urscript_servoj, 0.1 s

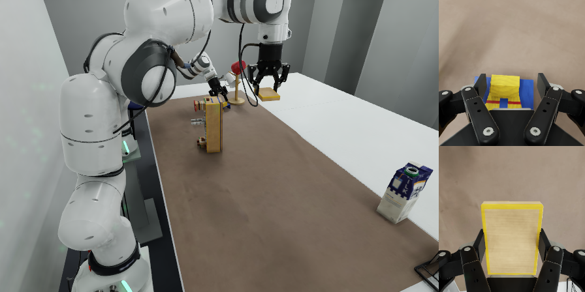R joints -11 12 36 -76 -7 86 -56, 562 -198 368, -1 0 -100, 99 -16 0, 64. L joints 24 24 -10 -106 -44 125 109, 654 496 69, 26 -56 -78, -89 -45 2, 70. Camera 146 -903 647, 28 80 -53, 95 -33 0
servoj([-0.1896, 0.2025, 0.6241, -1.3277, -0.1288, 1.4953, -0.9827]) # right
rq_move(70) # right
servoj([0.4137, 0.4118, -0.1674, -1.8531, -0.7704, 2.1881, 1.9060]) # left
rq_move(52) # left

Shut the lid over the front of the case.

servoj([-0.1896, 0.2025, 0.6241, -1.3277, -0.1288, 1.4969, -0.9827]) # right
rq_move(186) # right
servoj([0.4082, 0.4263, -0.1728, -1.8578, -0.7805, 2.2251, 1.9237]) # left
